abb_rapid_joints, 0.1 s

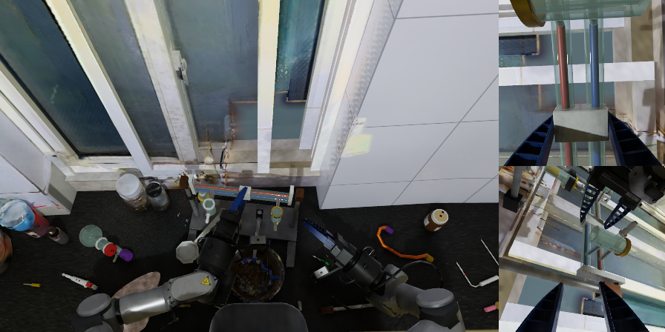R joints -44 -63 94 -75 121 77 -21, 421 -180 208, 59 77 23, -51 14 85, 39. L joints -37 40 -62 -114 -49 53 91, 492 4 257, 92 -39 1, 1 0 -100, 52. Camera 45 -24 1316, 45 1 -89, -1 -100 -2
T_ROB_R: MoveAbsJ [-43.8,-63.3,94.4,-74.7,121.2,77.2,-21.4], vmax, fine, tool0;
T_ROB_R: g_MoveTo 39.0;
T_ROB_L: MoveAbsJ [-37.2,40.1,-62.0,-114.4,-49.0,52.6,90.7], vmax, fine, tool0;
T_ROB_L: g_MoveTo 52.0;

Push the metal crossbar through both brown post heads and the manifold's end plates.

T_ROB_R: g_MoveTo 39.5;
T_ROB_L: MoveAbsJ [-36.9,39.9,-62.1,-113.7,-49.8,52.3,90.0], vmax, fine, tool0;
T_ROB_L: g_MoveTo 11.6;
